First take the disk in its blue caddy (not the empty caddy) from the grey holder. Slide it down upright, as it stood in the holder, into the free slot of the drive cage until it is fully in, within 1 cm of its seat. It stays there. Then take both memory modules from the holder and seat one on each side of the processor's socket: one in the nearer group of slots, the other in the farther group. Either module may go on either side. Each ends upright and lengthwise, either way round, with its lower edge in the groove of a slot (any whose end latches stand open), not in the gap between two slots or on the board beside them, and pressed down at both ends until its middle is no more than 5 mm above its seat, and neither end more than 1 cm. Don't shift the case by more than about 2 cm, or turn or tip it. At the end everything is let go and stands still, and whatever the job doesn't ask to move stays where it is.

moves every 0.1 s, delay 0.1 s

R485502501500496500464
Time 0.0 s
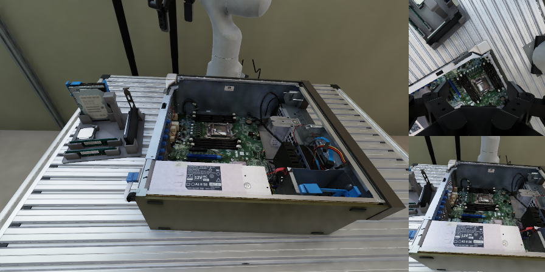C546 R487537365502600502550497587085e543456468

R470504502500492500464
R456506503500488500468
R462507502500491500477
R459508501501490500486
R457509500501488500494
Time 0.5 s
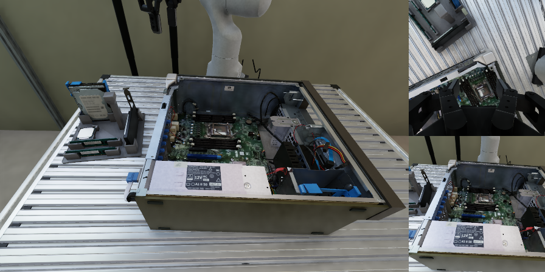C546 R476538366502600500541499591050e540454465

R451509501501486501500
R461507501501490500500
R459508501501489500500
R456508501501488500500
R450509501501486501500
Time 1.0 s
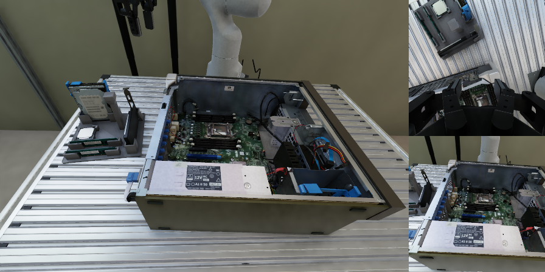C546 R464540367502600500530500595049e535451460

R460508501502490501500
R458508501502489501500
R456509501502488501500
R450509501501486501500
R460508501501490500500
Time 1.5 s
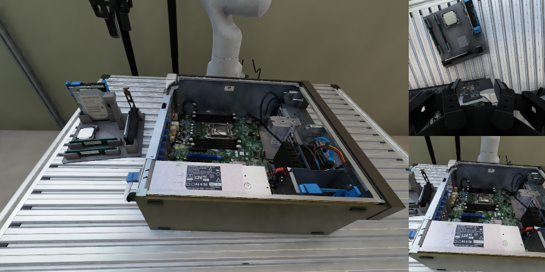C546 R450541367501600499516501599049e529449453

R458510501502489500500
R456512501502488500500
R451513501501486501500
R461512500501490500500
R462517499501490500500
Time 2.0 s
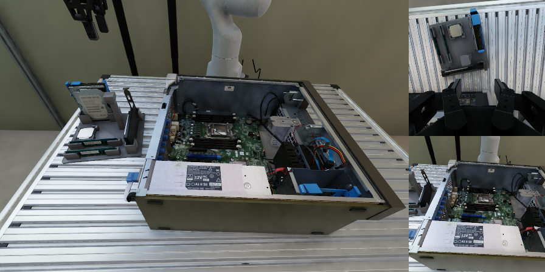C546 R434544369500600499501501600049e522448444

R463523498501490500500
R459528497500489500500
R468523497500492499500
R472529497501493499500
R474535497500493499500
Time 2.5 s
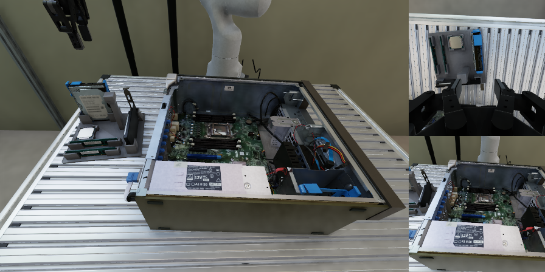C546 R423551369499600500491500600049e515448436

R476539497500493499500
R480534498500495499500
R484532499501496499500
R488528498
R491526498
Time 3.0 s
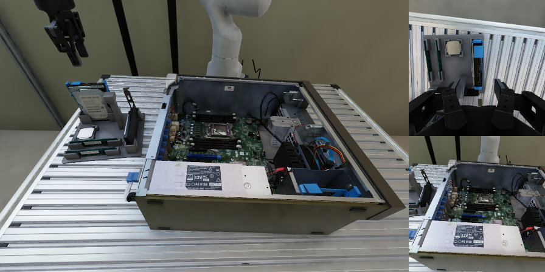C546 R417563369500600501485499599049e509449427

R492523498
R493521499
R494518500
R495516501
R496515501
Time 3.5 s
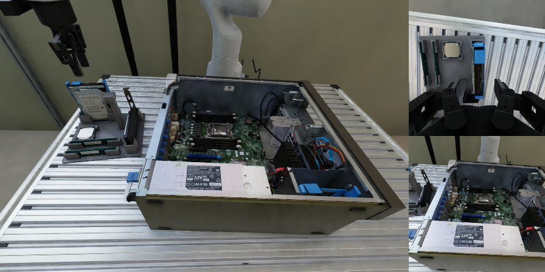C546 R416569368500600501484499599049e506451422

R496515501
R497515501
R497513501
R498510501
R499507501
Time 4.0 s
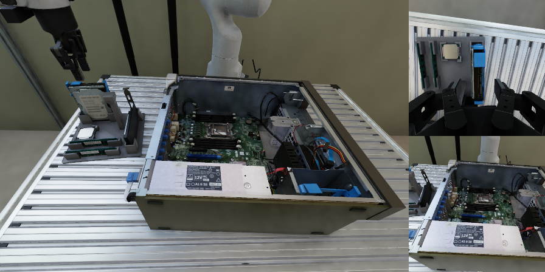C546 R415572368500600501484499599049e505451420

R499506501
R499505500
R499505500
R499505501
R499504501
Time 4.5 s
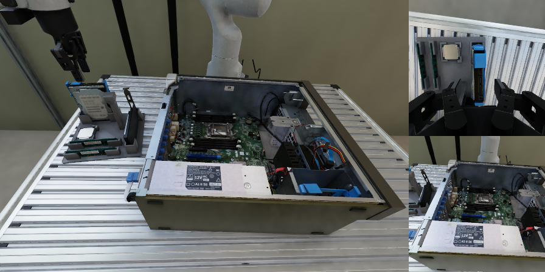C546 R415572368500600501484499599049e505452420

R500503501
hold
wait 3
R500505500
R500510500499499500500
R499514500
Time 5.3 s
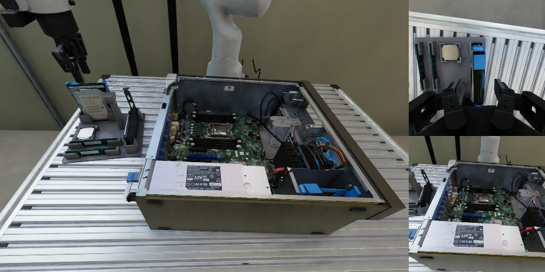C546 R415574368500600500483500599049e504452419

R499512500
R498511500
R498510500
R498510499
R498510500
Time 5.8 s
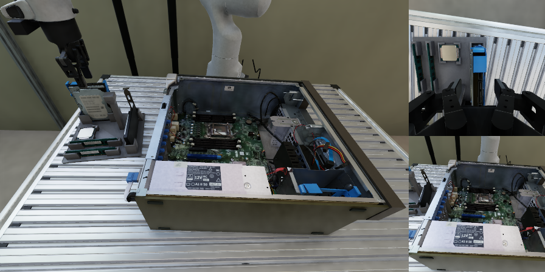C546 R414578368500600500483501599049e503453417

R498511499
R499509499
R499506499
R499503499
hold
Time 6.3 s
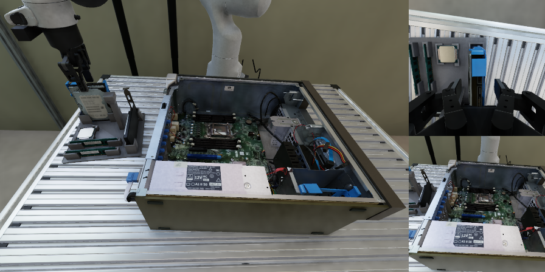C546 R414581369500600500483500599049e501454415

hold
R500500498
R500500498
R500500498
hold
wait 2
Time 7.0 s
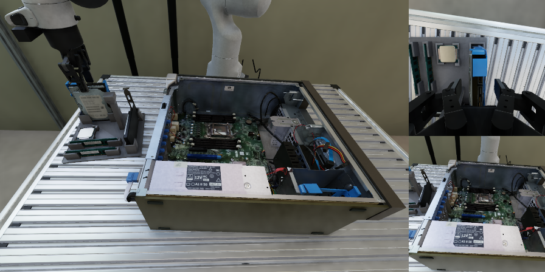C546 R414581368501600500483500598049e501454415

hold
R499500499500500501460
R499500499500500501460
R500500500501500500460
R500500500501500500463
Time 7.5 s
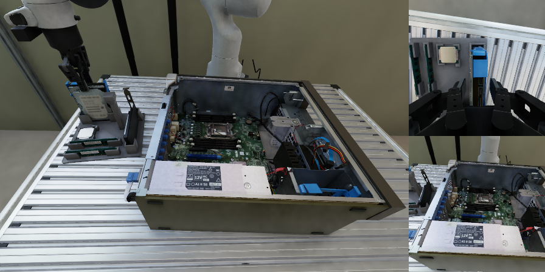C546 R414581368500600499482501598032e501454415

R500500501501500500472
R501500501501500500476
R501500501501500500476
R501500501501500500476
hold
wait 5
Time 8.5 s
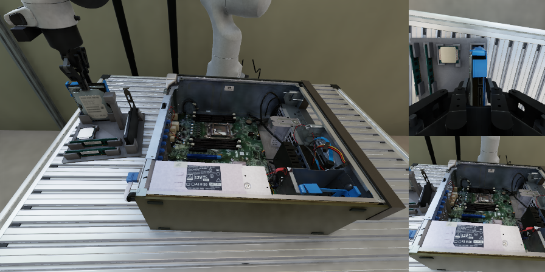C546 R414581368500600500482500598024e501454415

hold
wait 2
R500494501
R500488501
R500481501
R500474500
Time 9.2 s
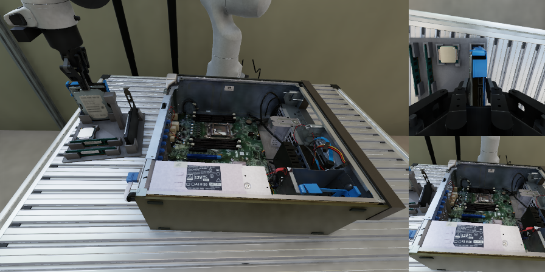C546 R414581368500600501482499598024e502454415

R499457499
R499442498
R499423498497501501490
R500410498496501501490
R501427498496501501490
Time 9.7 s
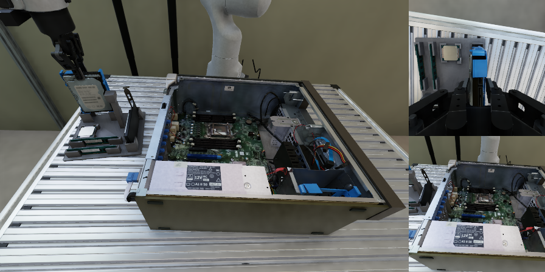C546 R413569369501600504482496598024e504452420

R503426498495500501490
R504425498496500500490
R515423491497500500490
R525420484497501501490
R537436476497501501490
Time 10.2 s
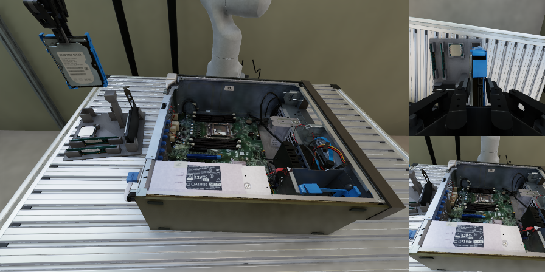C546 R414545369501600503483497599024e511449429

R545454473496501501490
R549470473497501501490
R538482481497500501490
R539488482497500500490
R541490483497500500490
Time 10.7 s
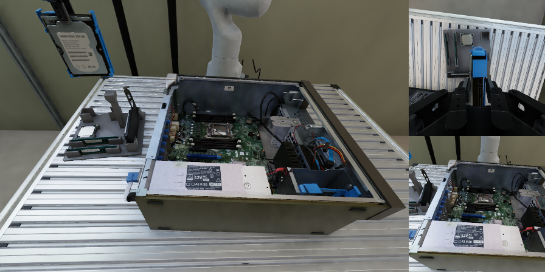C546 R427533360500600503485497599024e517448436

R546490480496501500490
R540488484496500501490
R542487483496500501490
R544487482496501501490
R547487480496501501490
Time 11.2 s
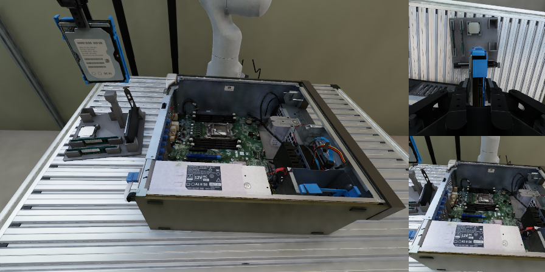C546 R440534354501600504487497599024e520447438

R540488484496500501490
R541488483496500501490
R543488483496501500490
R547488480496501500490
R540488483495501500490
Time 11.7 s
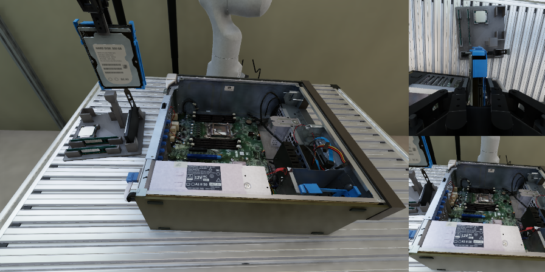C546 R453534347500600504488496599024e523447440

R542488482495501499490
R544489481495501499490
R549489479495501498490
R542489482495501498490
R544489481495501498490
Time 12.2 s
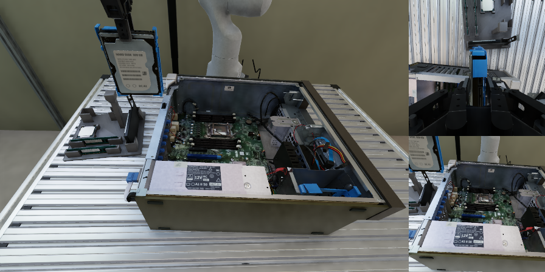C546 R466534341498600504489495599024e525447441

R545488481495501498490
R549488479495502498490
R542488483495501498490
R543488482495501498490
R544488481495501498490
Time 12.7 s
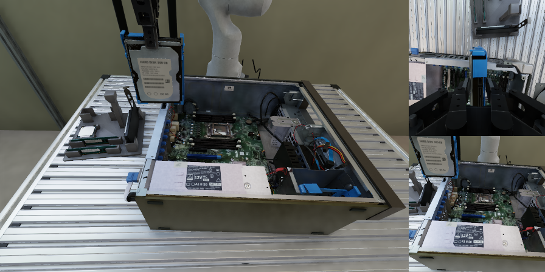C546 R480534334498600504491496599024e526447440

R548489479495502498490
R541489482495501498490
R542489480495501498490
R542489477495501497490
R546489474495502497490
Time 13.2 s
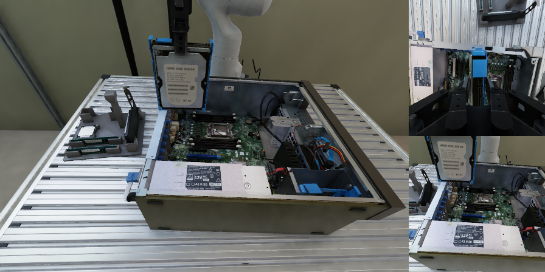C546 R494534328498600504493496600024e527447439

R538489476496501497490
R540489473496501497490
R541489470496501497490
R546489468496502497490
R538489472496501497490
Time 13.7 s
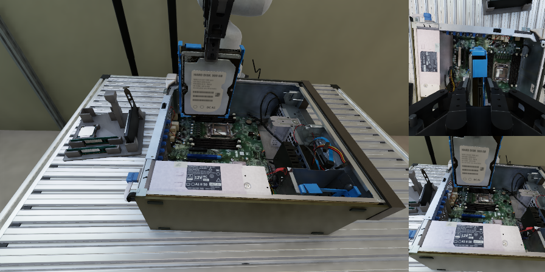C546 R508533323497600503494496600024e528447437

R540490471496501497490
R542490470496501497490
R547489468496502496490
R540489472496501496490
R542489471496501496490
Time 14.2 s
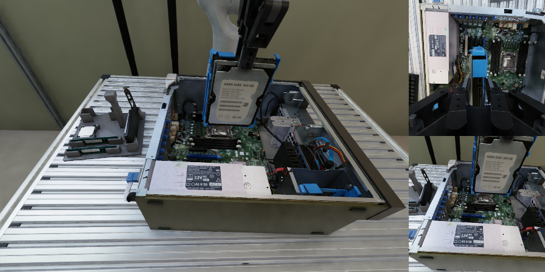C546 R521534316497600503496497600024e528447432

R543489470496501496490
R547489468497502496490
R540489472497501496490
R542490472497501496490
R543490471497501497490
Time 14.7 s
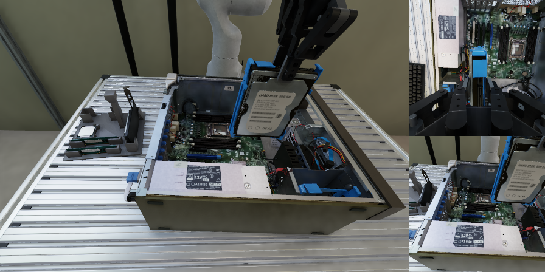C546 R533534310497600502497498600024e529448426

R547489469497502497490
R539488474497501497490
R540489473498501498490
R540490472
R542490471
